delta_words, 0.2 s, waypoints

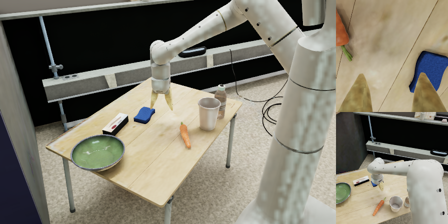R -31 689 1114, -1 100 0, -99 -1 14, 87. Camera 775, 0 54 84, 100 0 0

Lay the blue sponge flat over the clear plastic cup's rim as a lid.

R left 28 down 13 away 18 cw 4 open 9
